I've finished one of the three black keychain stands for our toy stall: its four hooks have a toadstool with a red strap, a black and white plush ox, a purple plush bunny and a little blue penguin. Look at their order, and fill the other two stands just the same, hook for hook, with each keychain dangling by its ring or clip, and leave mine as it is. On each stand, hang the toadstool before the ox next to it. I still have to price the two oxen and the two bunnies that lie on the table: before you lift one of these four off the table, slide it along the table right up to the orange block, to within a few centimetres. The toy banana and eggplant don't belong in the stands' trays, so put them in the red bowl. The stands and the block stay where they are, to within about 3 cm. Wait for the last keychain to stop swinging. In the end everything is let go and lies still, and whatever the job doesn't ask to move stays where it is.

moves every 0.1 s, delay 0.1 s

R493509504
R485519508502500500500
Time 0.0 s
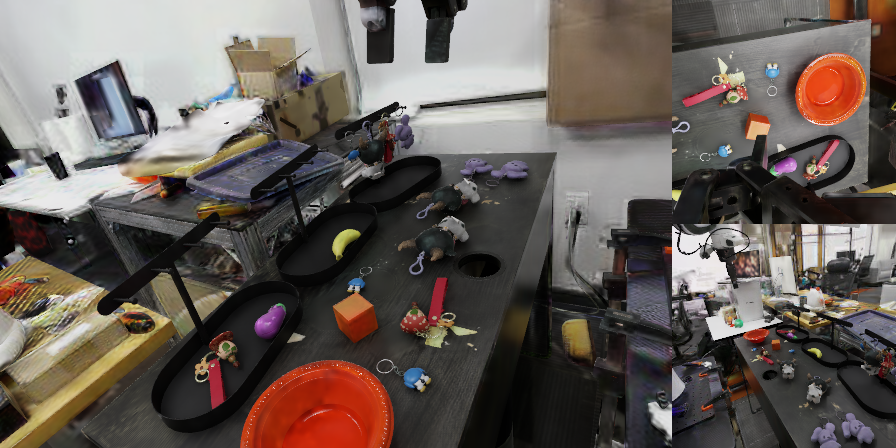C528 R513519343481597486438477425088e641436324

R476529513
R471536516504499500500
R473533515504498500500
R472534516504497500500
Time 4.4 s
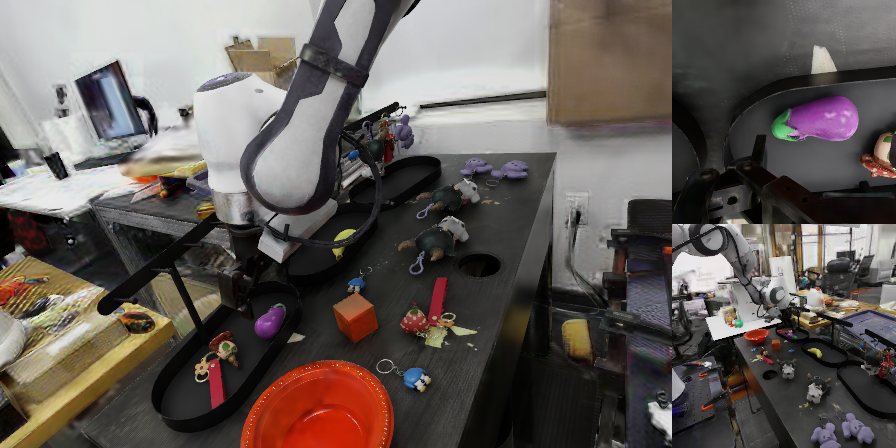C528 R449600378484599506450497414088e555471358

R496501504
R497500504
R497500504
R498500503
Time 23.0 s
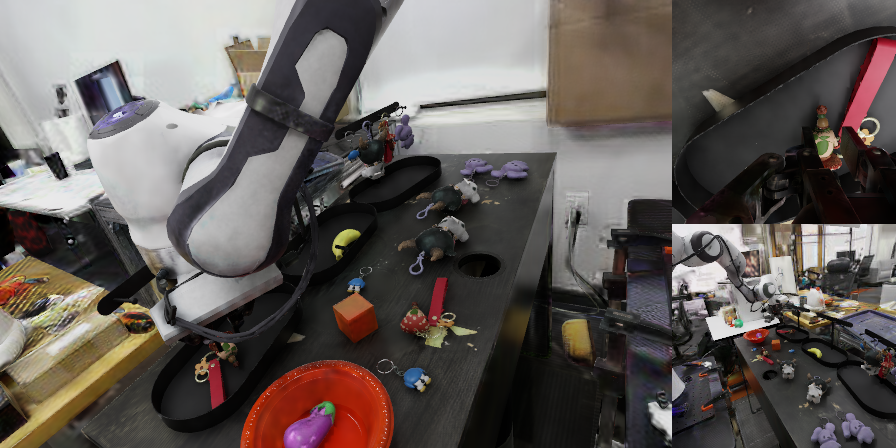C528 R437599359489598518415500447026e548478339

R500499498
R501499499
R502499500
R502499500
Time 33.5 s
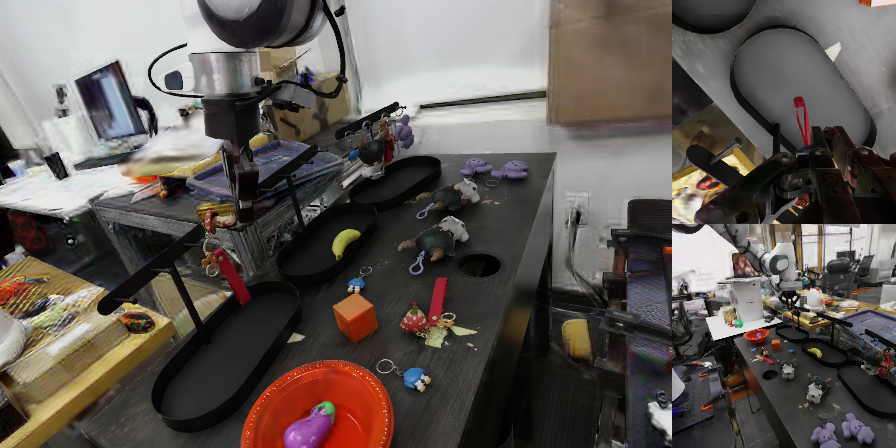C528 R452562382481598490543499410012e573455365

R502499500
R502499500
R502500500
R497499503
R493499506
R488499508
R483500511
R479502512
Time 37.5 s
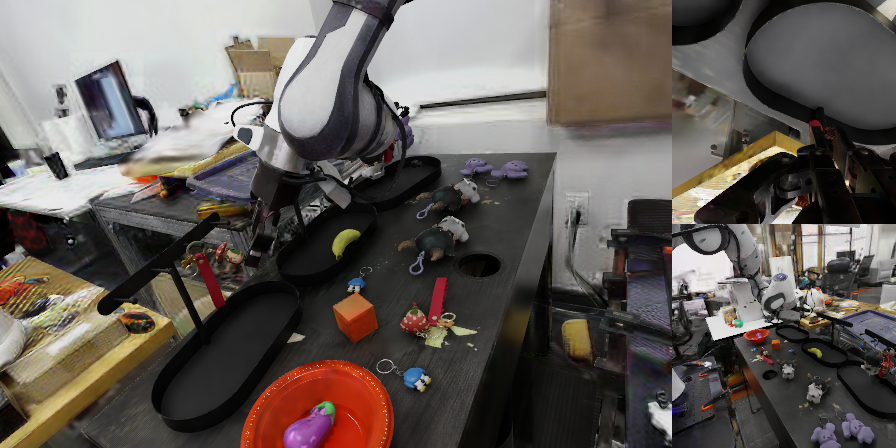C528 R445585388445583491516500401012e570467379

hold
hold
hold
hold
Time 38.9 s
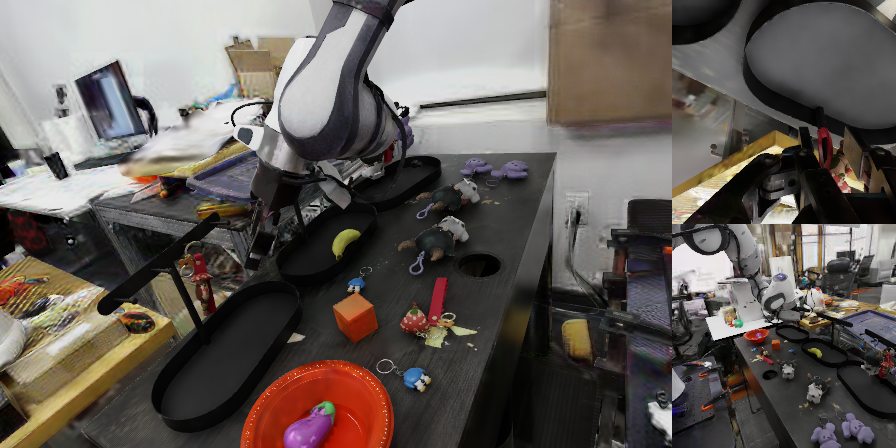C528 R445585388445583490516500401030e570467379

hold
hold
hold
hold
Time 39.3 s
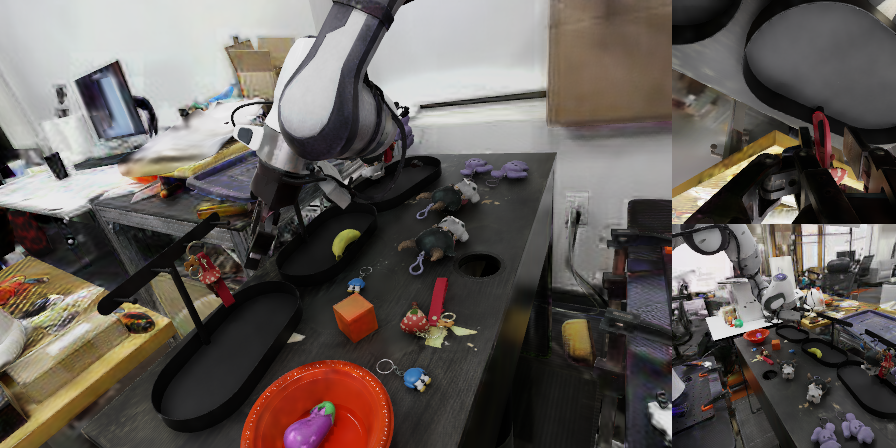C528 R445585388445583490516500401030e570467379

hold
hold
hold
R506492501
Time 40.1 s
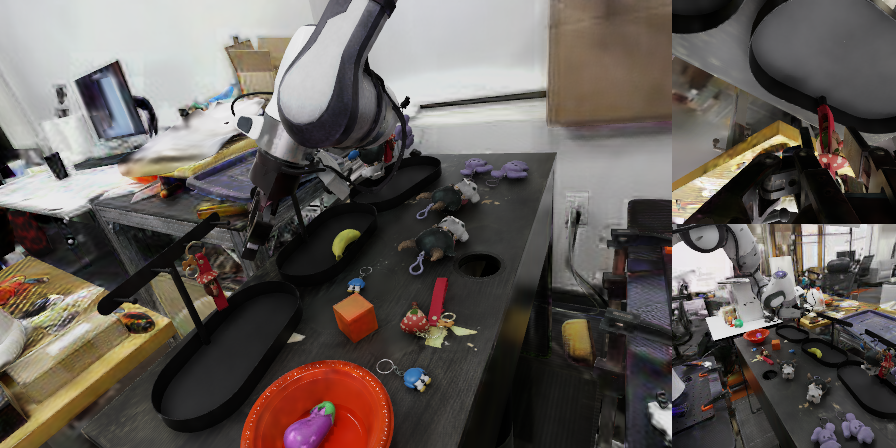C528 R445579389443581491516500401030e573465380

R541486507494512493500
R537499505491518491500
R531506503489521490500
R529511505489523490506
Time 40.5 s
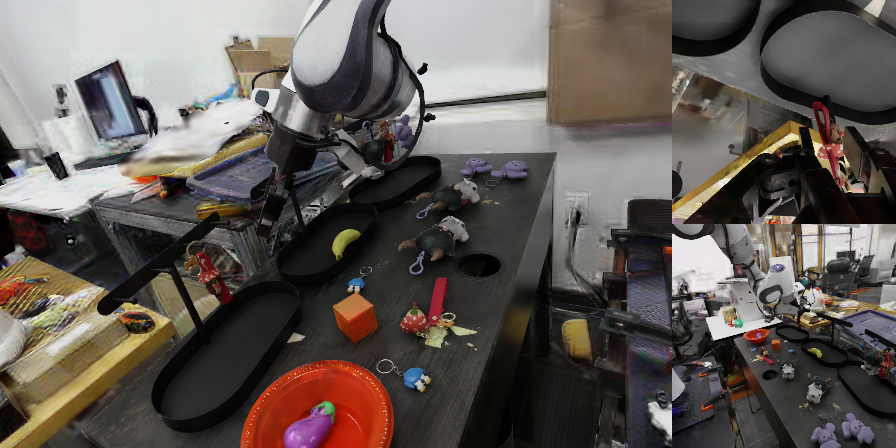C528 R453574393444582492507495400030e580459379

R528513509489525490506
R527513509489526490506
R527512509489526490500
R526511510489526490500
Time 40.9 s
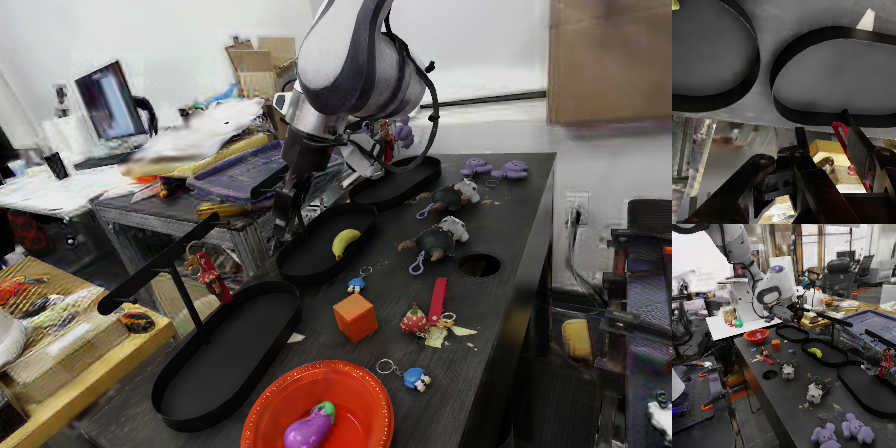C528 R460578396449586495480483404036e579456375

R525510510489526491500
R524510511490527491500
R523511510490527492500
R521511510490527492505
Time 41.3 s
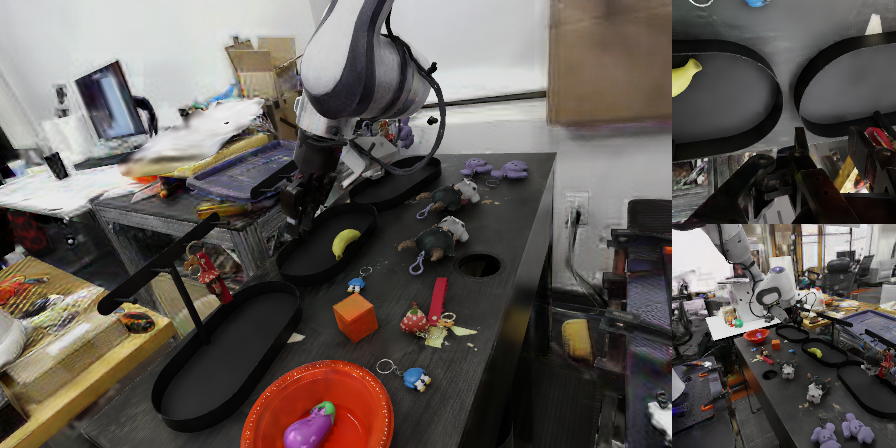C528 R466581400454589498455475414036e578455371

R520511510490527492505
R519510512490527492505
R517510513490527493500
R514509514490527493500
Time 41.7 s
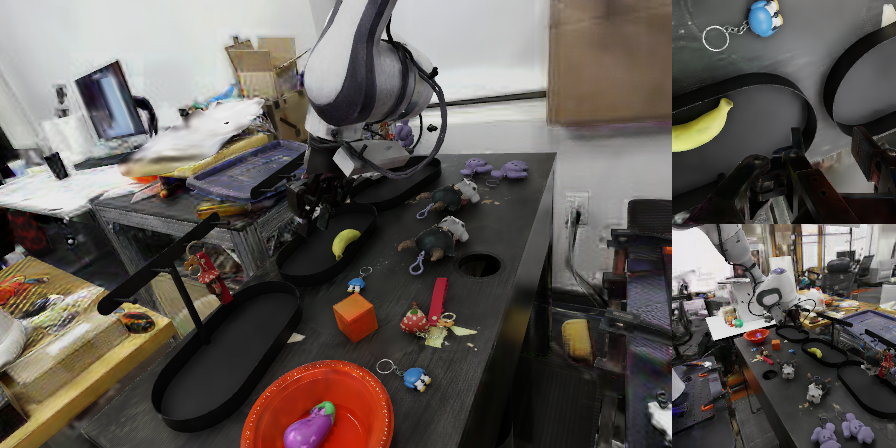C528 R471585405459591501433471432042e576454368

R512509515491527494500
R509509516491528494500
R507510516491528494500
R505511517491528494500
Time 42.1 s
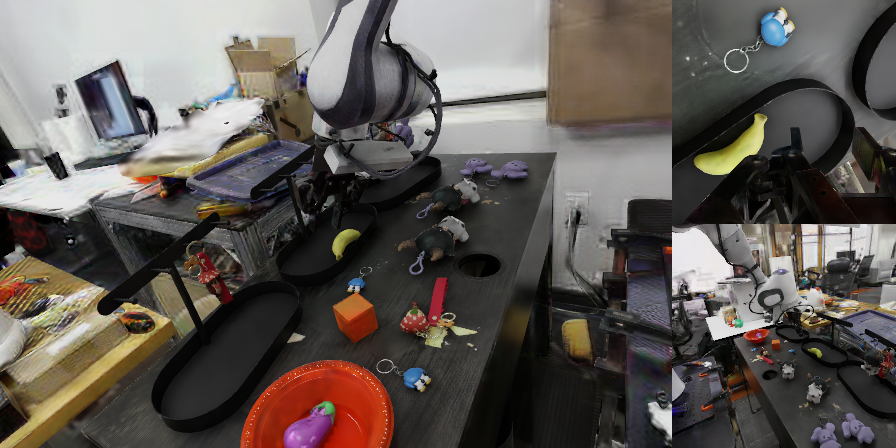C528 R476587410464593504416470455043e574454365

R503513518492528494500
R501515520492528494500
R500518521493528494500
R499519522493528494500
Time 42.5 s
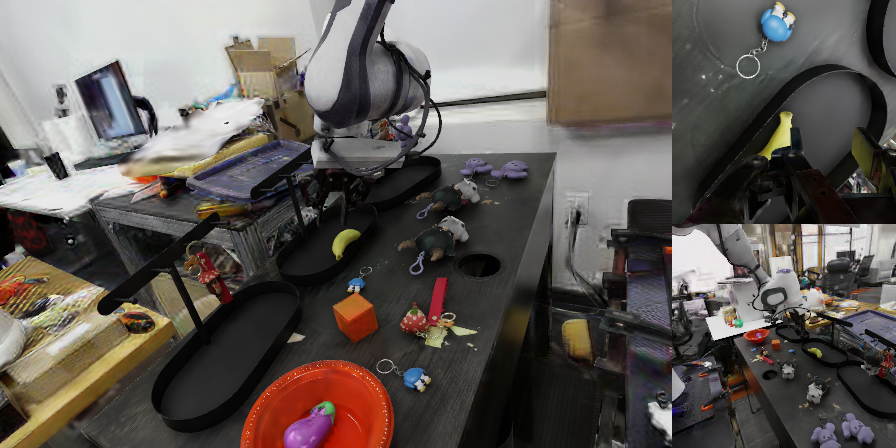C528 R478589415470595505406471481043e571455363

R498519523494528495500
R498518523494528495500
R497518523494528495500
R497517522495527495500
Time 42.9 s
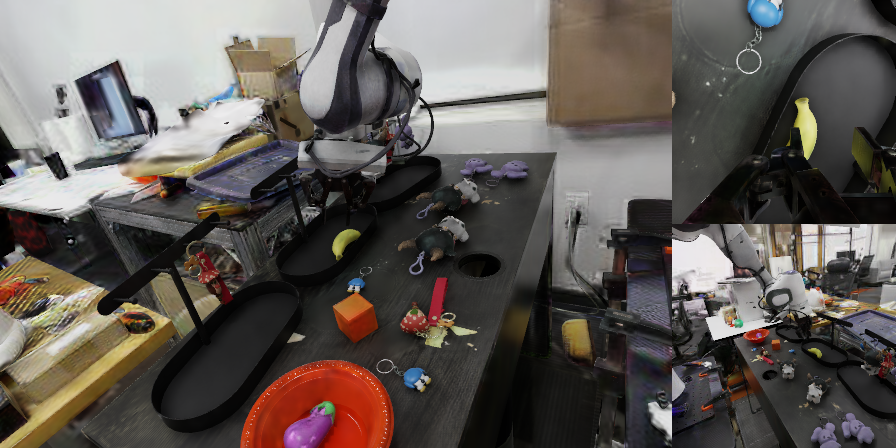C528 R479592421474596507404474506043e568458362

R496515521496524495500
R496514518497520495500
R495512512498514496500
R495511510498512496500
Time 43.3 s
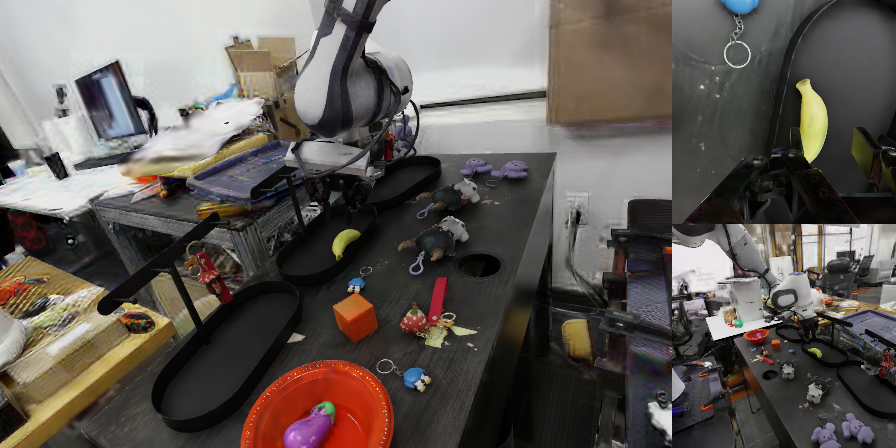C528 R480595427479597508408478532043e564462362

R496510510498511496500
R497510511498512496500
R497510511498512496500
R498510511499512496500
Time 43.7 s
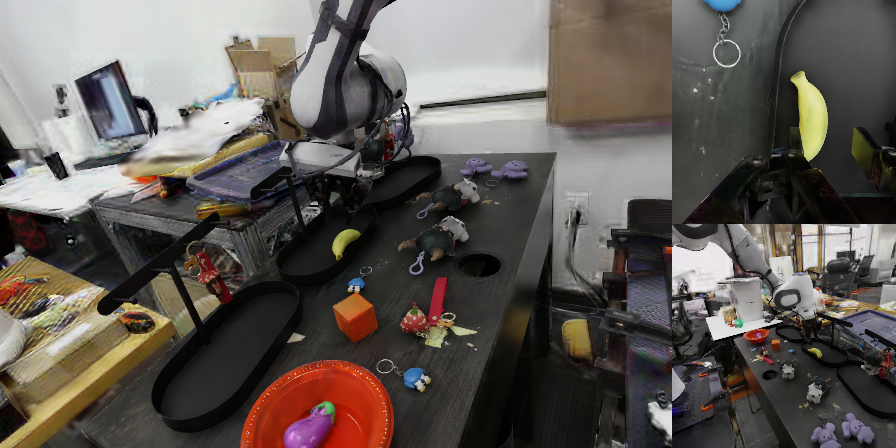C528 R480596429481598508411479540043e562464362

R497509509499510497500
R497508506500507497500
R497507503500504497500
R498507502500502497500
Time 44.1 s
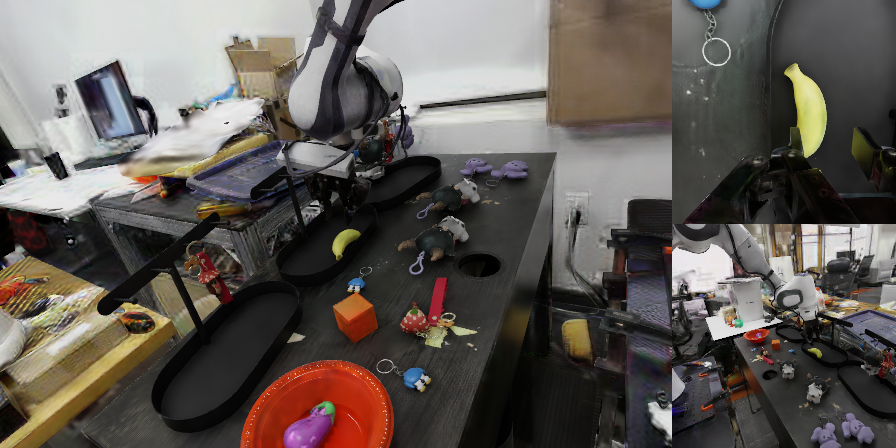C528 R480597432482598508415481548043e561466362

R498506501500502497500
R498506502500502497500
R498505502
R498504501
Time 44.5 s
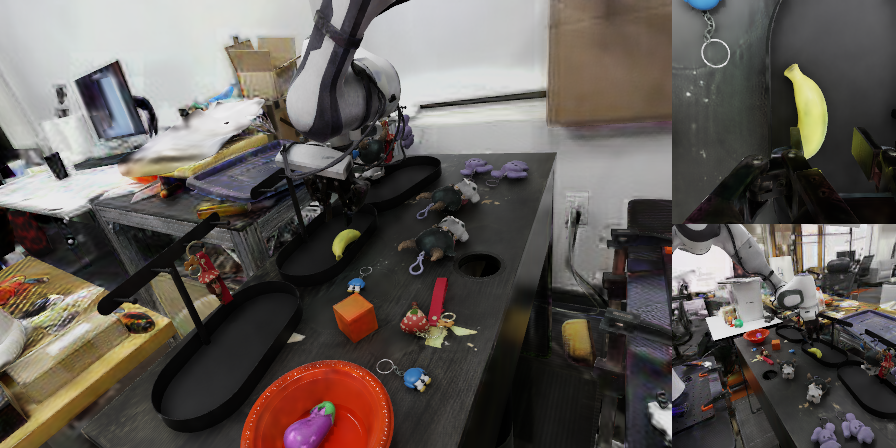C528 R479597432484598508415482550043e560467362

R499503501
hold
hold
R502498501
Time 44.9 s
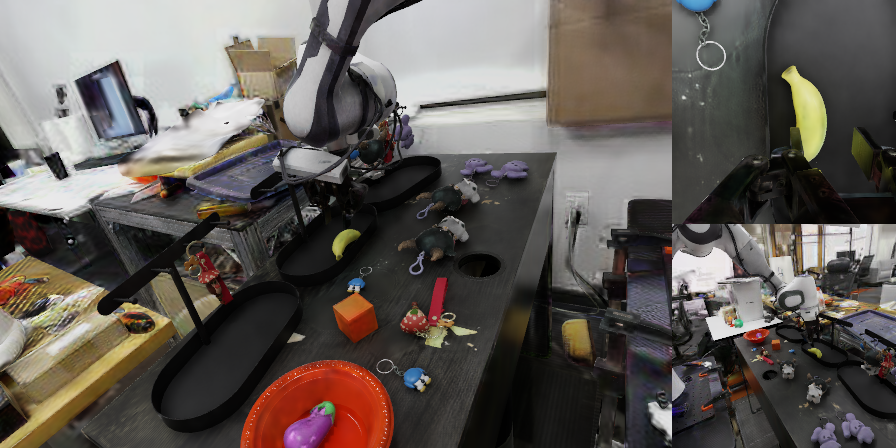C528 R479599432485599508415483550043e558468361

R502498500
R502498500
R501499499
R501499499
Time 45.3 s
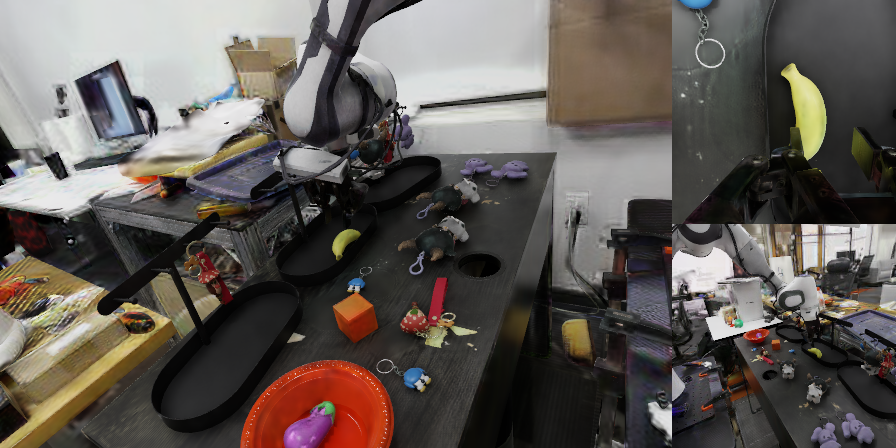C528 R479599432485599508415483550043e558468361

R501499499
R501499499
R501500499500495500500
R502501499501491500500
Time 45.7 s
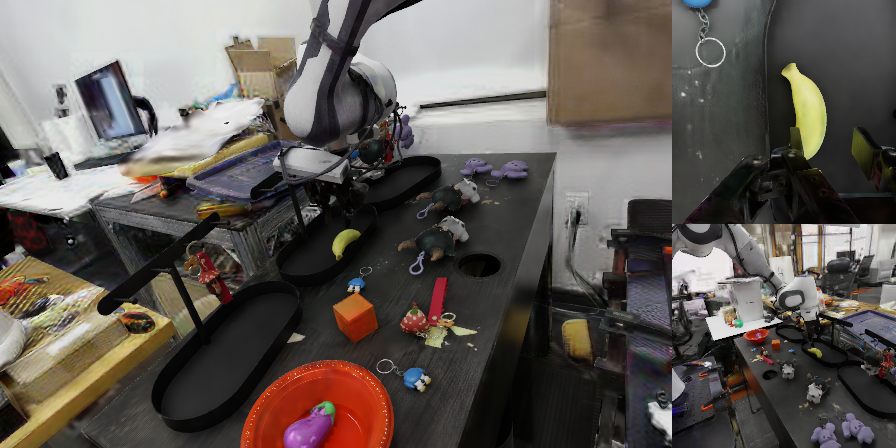C528 R479599433485599509415483550043e558468361

R501505499501487500500
R501508499501485500500
R500514499501488500500
R498520501501492501500
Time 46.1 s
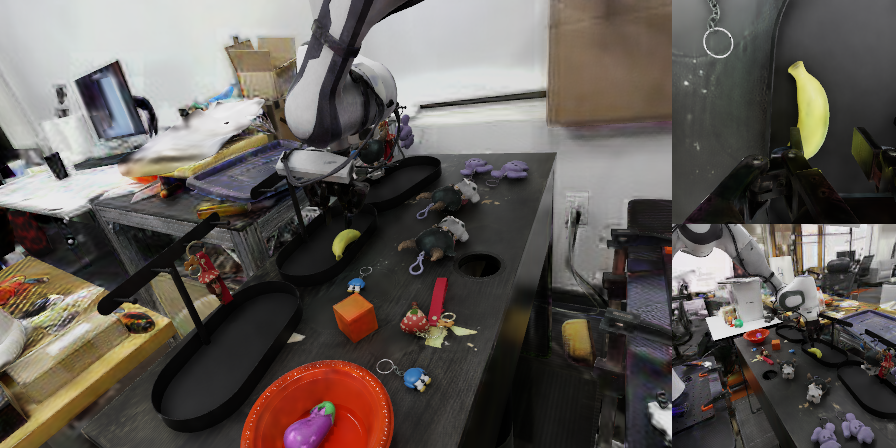C528 R479599432486599509411484542043e559468362

R496524502501495501500
R494525503501497502500
R492521505501497502500
R491518506502498503500
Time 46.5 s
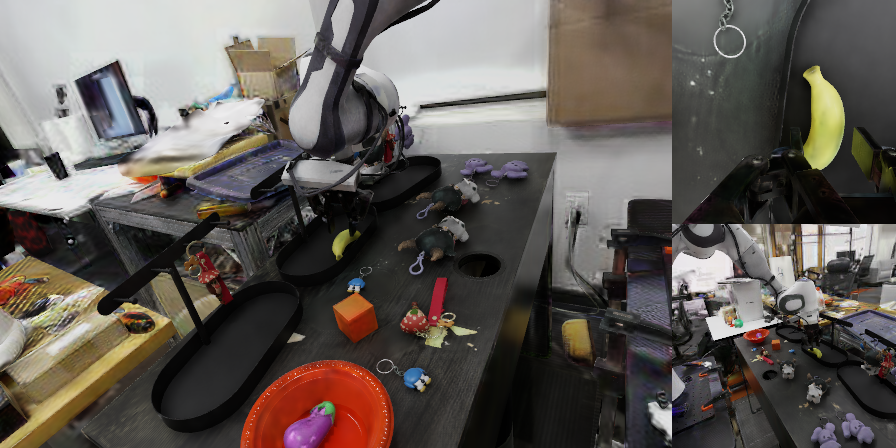C528 R480604431488599507409486538043e558471363

R490516507502498503500
R490515507502498503500
R491513506501498503500
R491514505501498503500
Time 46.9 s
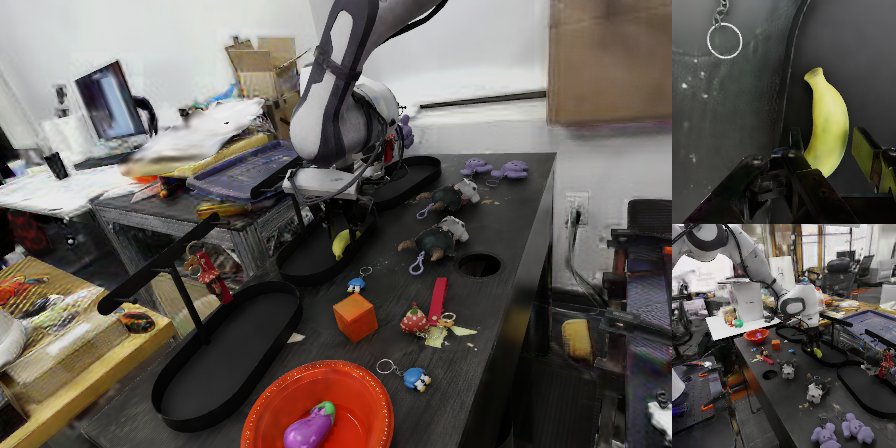C528 R480607432488599508408486537043e556473364

R492515505501498503500
R493514505501498503500
R494512504501498503500
R494510504501498503500
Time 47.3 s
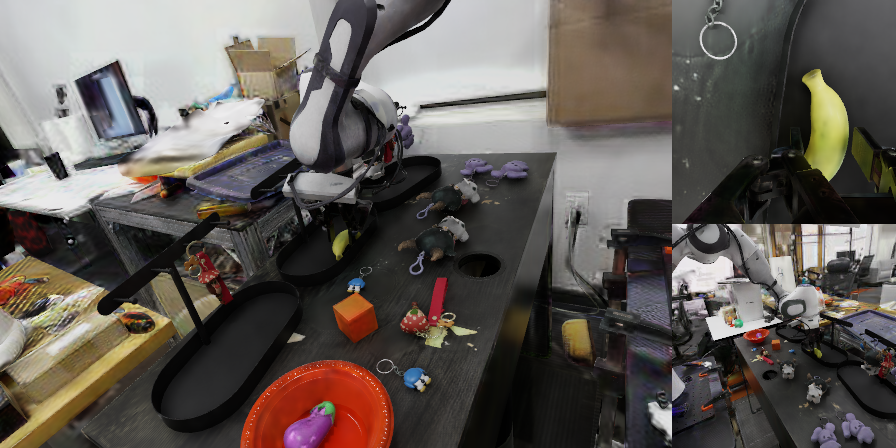C528 R479609432488599508408486537043e555475364

R494508504501498503500
R494506503501498504500
R494506503501498504500
R495505503500499503500
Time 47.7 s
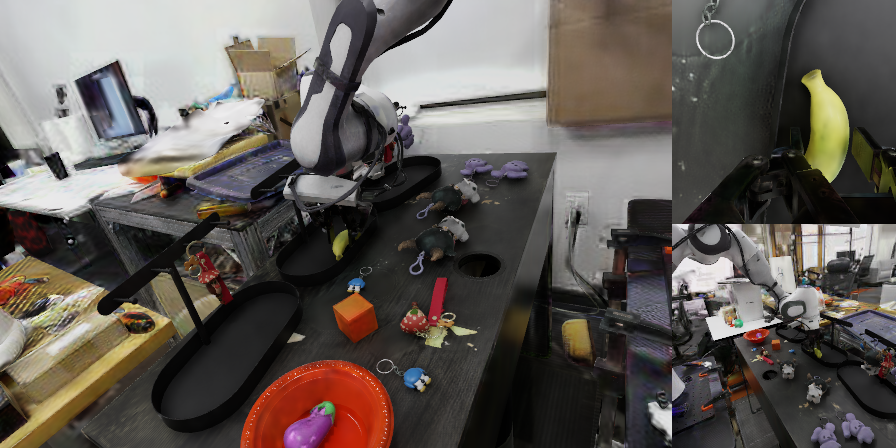C528 R479610432488599508408486537043e555476365

R497504502
R497501501
R497500500
R498499499
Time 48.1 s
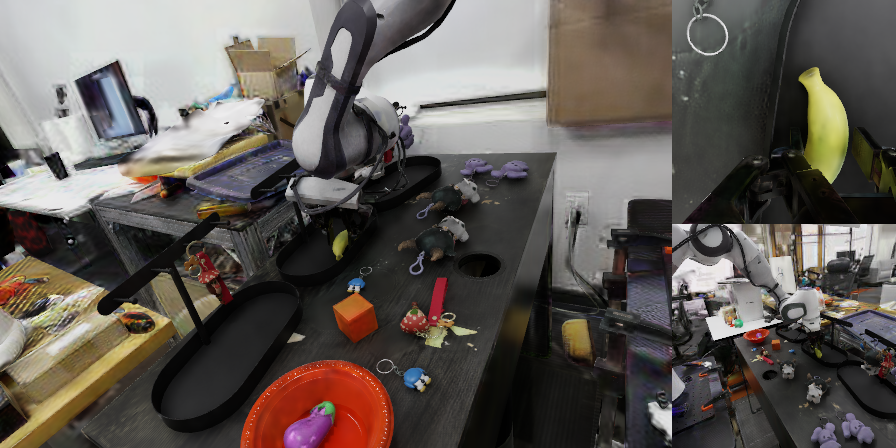C528 R478612433485599508408483536043e555477366

hold
hold
hold
hold
R501500500500500500460
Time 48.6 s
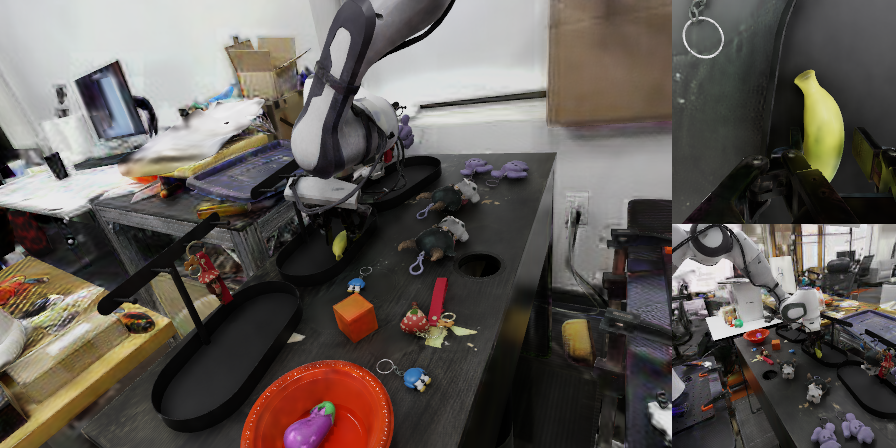C528 R477612433485598508408483536043e555477366

R501500500500500500460
R501500500500500500460
R501500500500500500470
R501500500500500500474
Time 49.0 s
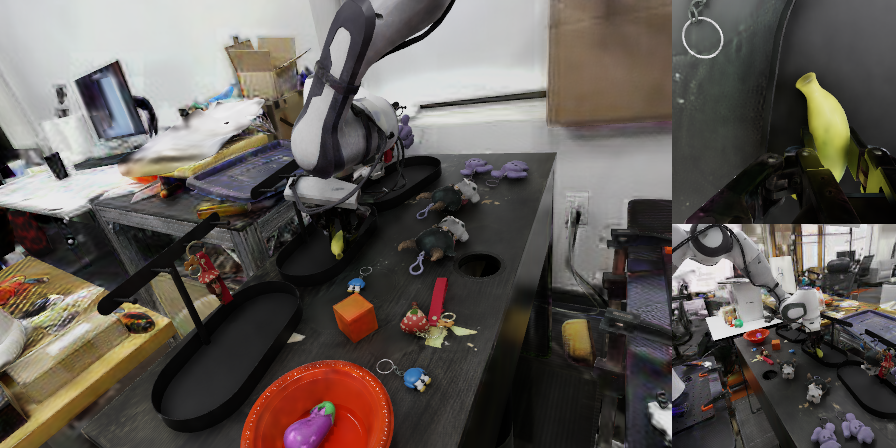C528 R477612433485598508408483536026e555477366

R501500500500500500474
R501500500500500500474
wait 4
R503491499
R504482498
R507465494
R510449489500499499490
R512454488
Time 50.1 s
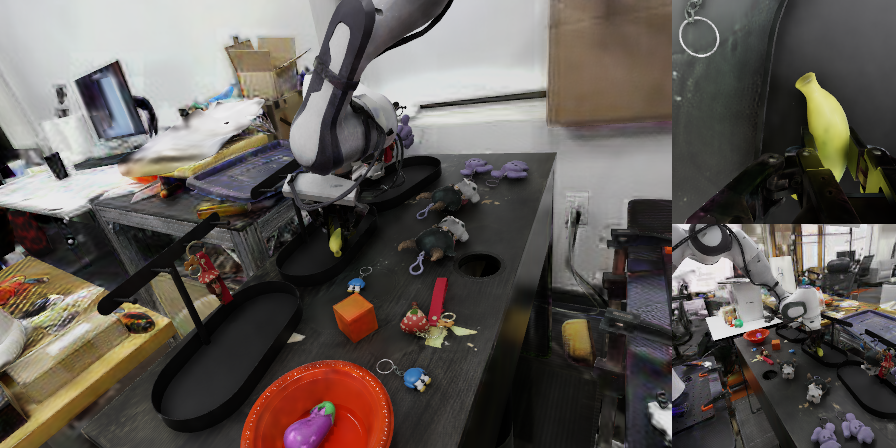C528 R476609434483598508409481536026e556475366

R513466486
R514481487499499497490
R514491490499499496490
R513495492500499496490
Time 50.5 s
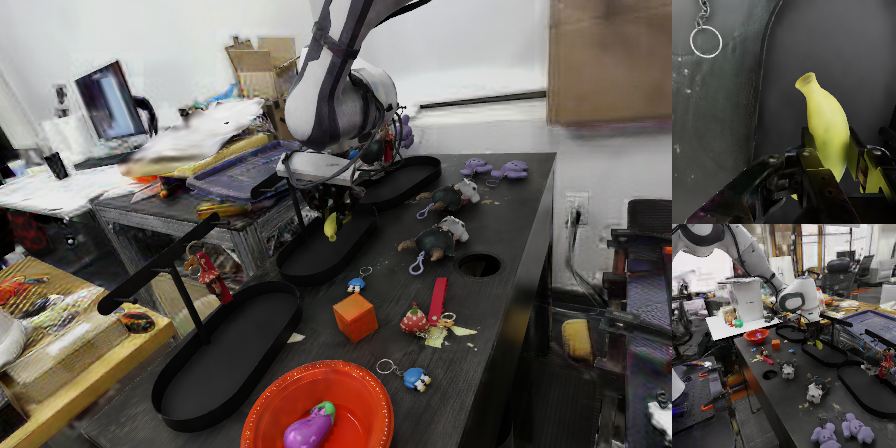C528 R476600432482598508409480536026e559469364

R511495494500499496490
R508494494
R505493496
R503495497
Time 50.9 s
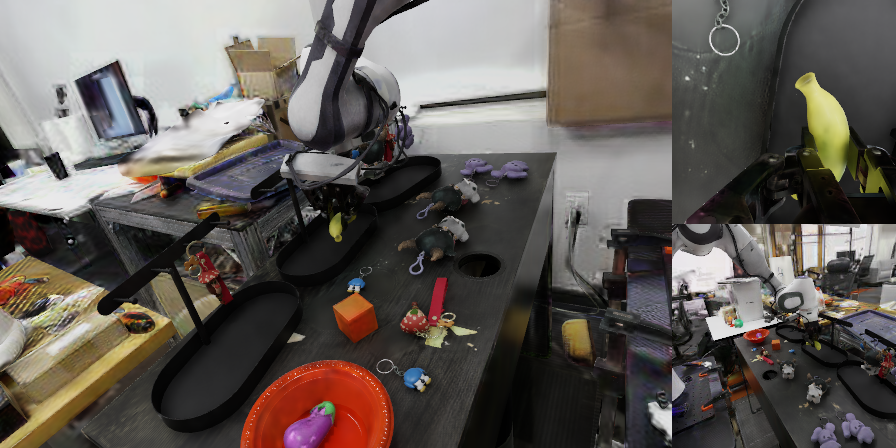C528 R479600431484598508408482534026e559468363

R501498499
hold
R499502501
R499502501
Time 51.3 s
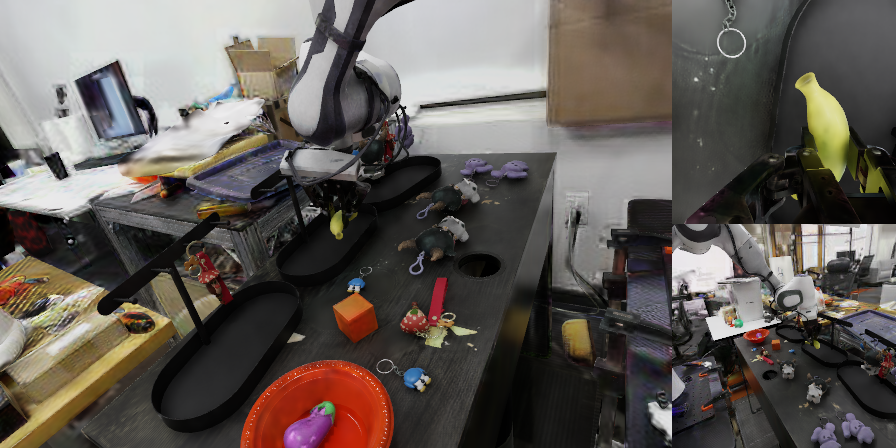C528 R480598430485599508408483535026e560466362

R498502501
R498502501
R498502501
R498502501
R498502501
R498502501
R499497492500494500490
R499492484500488499490
R499491473500481498490
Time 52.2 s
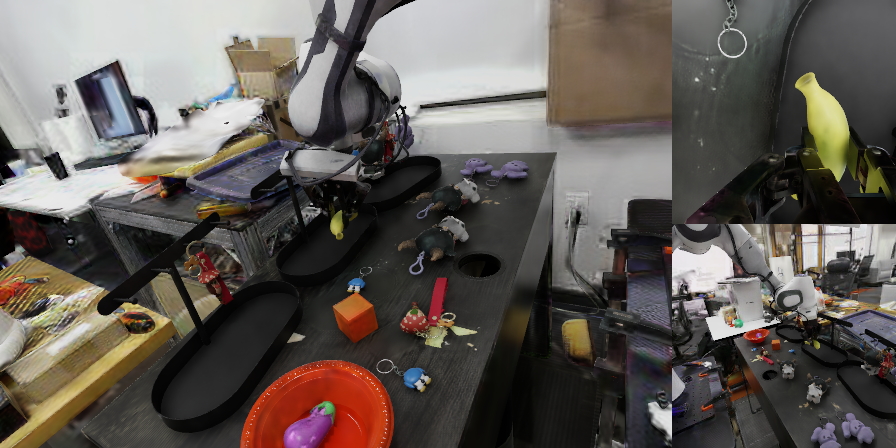C528 R480598430485599508407484533026e560466362

R500490464500476498490
R502490457499473498490
R503490454499471498490
R504490454499471498490
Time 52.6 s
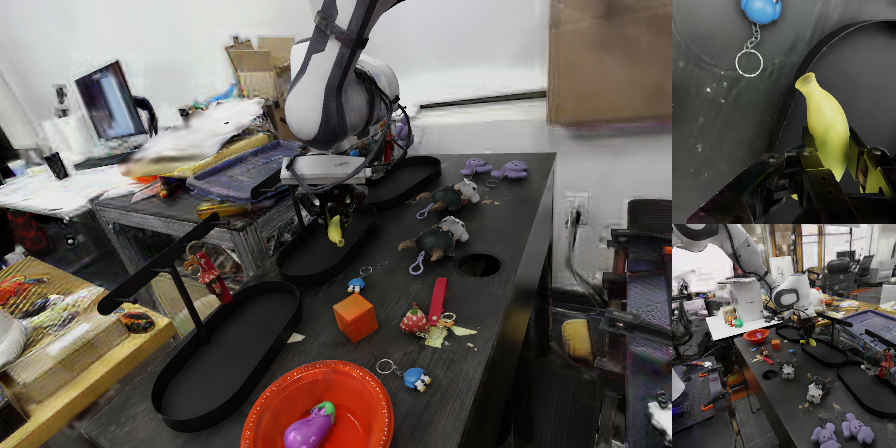C528 R478598421487599506402486513026e561464360

R505490455499471498490
R505490455499470499490
R505490455499470499490
R505490456499470499490
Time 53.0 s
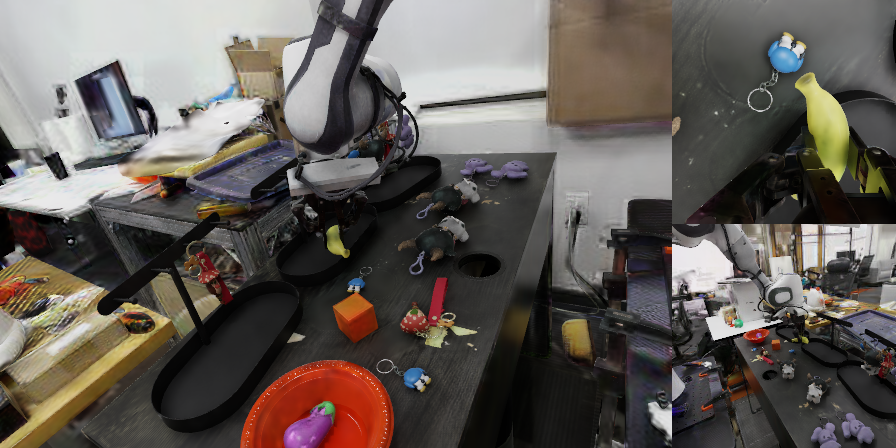C528 R477597409488599503402489485026e563461358

R505490457499471499490
R505490458499471499490
R505490458499471499490
R505490458498470499490
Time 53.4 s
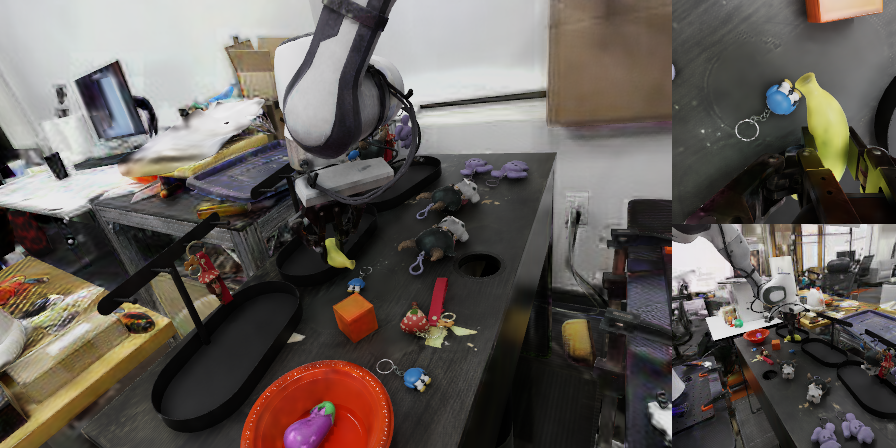C528 R477596398490599500408490461026e565459356

R505490458498470499490
R505490459498470499490
R505490460499471500490
R505490461499471500490
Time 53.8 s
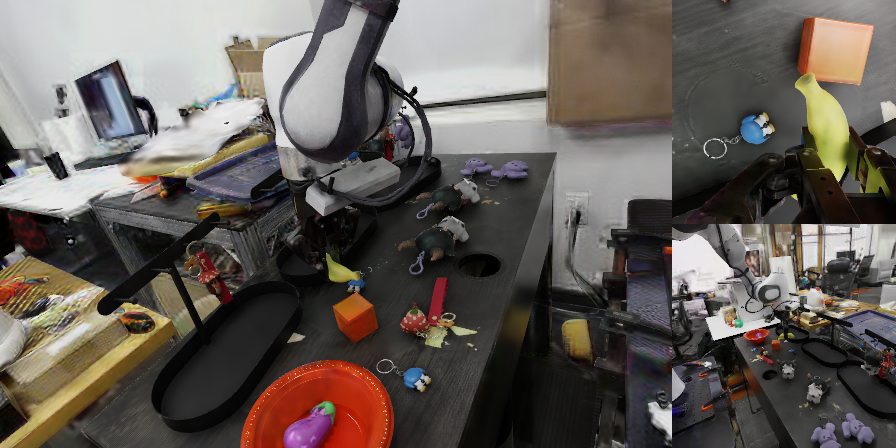C528 R477596383493600496425492434026e566456354

R505490462498471500490
R504490462498471500490
R504490462498471500490
R503490463498470500490
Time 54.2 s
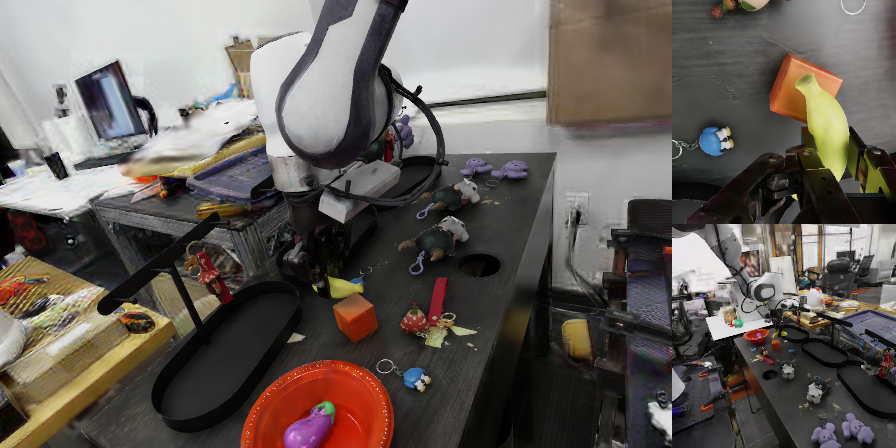C528 R477595373495600493443492418026e567455352

R504490463498470500490
R503490464498471501490
R503490464498471501490
R503490464498471501490
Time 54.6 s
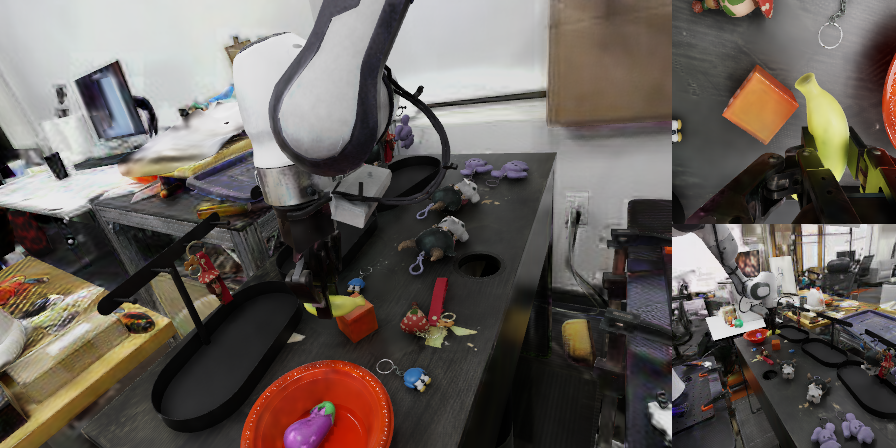C528 R477594360498600491471491405026e567454350

R503490464498471500490
R503490464497471501490
R502490465497471501490
R500490465497471501490
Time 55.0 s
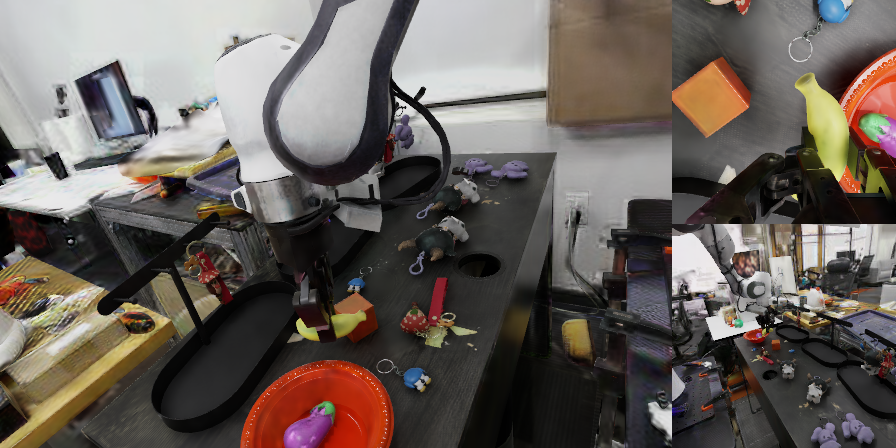C528 R477594348501599489499489401026e567454349

R500490465497471501490
R498490465497470501490
R496490465497470501490
R495490466496471501490
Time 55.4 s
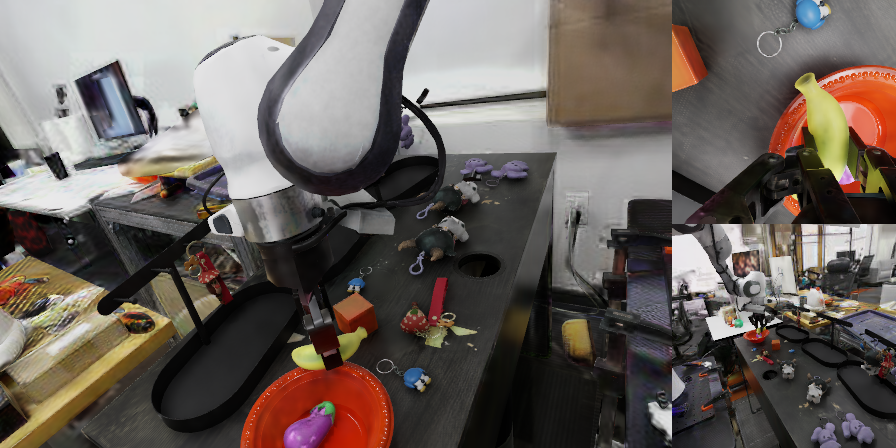C528 R478593338504599488523488403026e567454347

R494492467496471501490
R493494475496474501490
R492497482496478501490
R491500488496480501490
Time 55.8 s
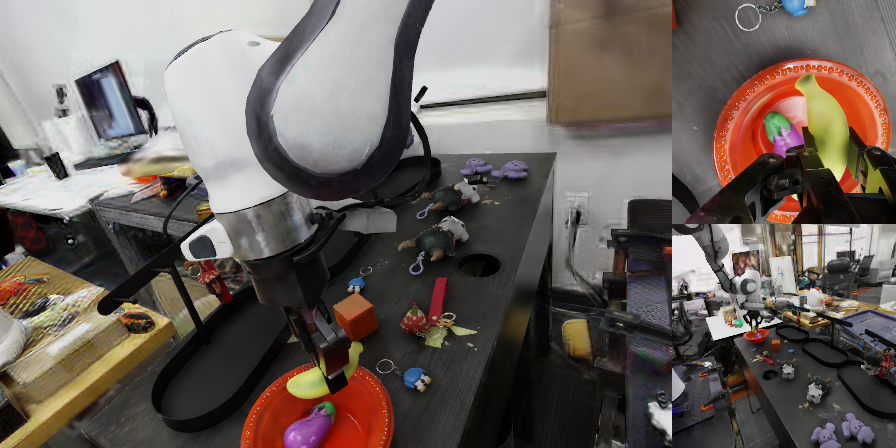C528 R479591327508599488548486414026e567454346

R491501490496481501490
R490511482496484501490
R490518476496488501490
R490519477497491501490
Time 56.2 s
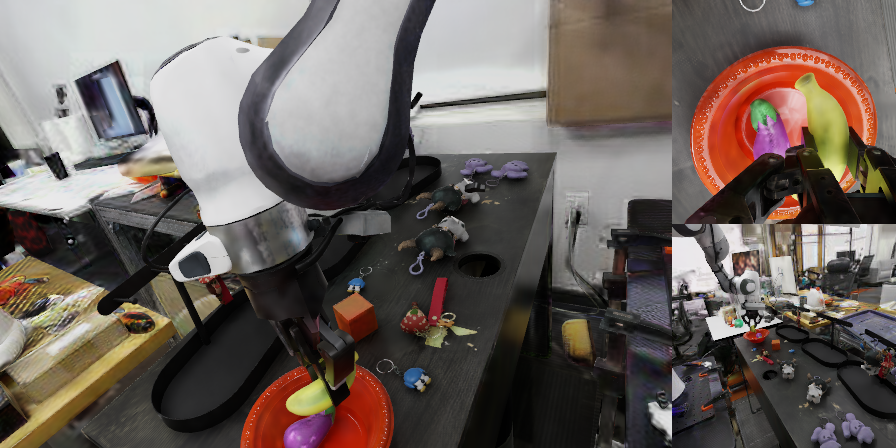C528 R479592323510599488564484425026e565455346

R489523483497494501490
R487523488497496502490
R486522492498497503490
R485520494498498503490
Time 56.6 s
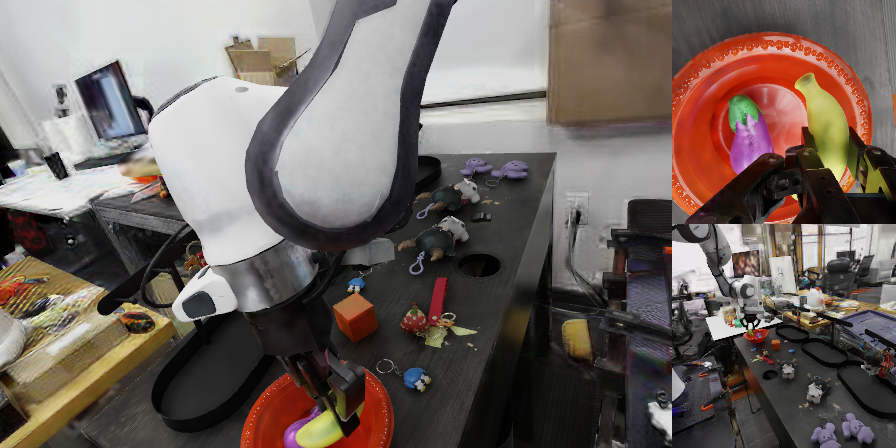C528 R480599319513598488567482428026e562459346

R485515495498498504490
R485512496498498504490
R485511497499498504490
R486510498499498504490
